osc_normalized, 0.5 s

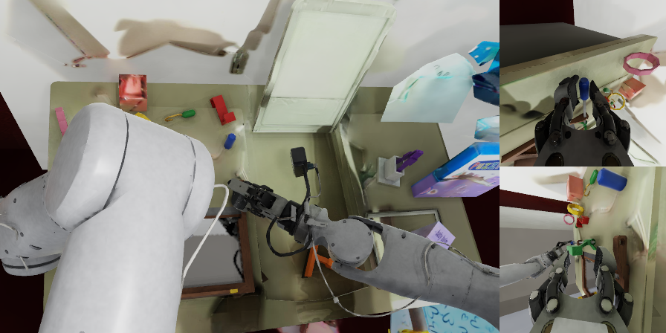R 419 -1 77, 58 74 -33, -2 -40 -92, 46. L 433 317 22, 50 -4 -86, 86 3 50, 18. Camera 157 193 866, 35 -26 -90, -10 -97 24

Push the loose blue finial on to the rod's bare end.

[0.133, -0.055, -0.004, -0.549, -0.209, 0.041, 0.36, 0.017, -0.149, 0.007, -0.001, -0.010, -0.010, 1.00]
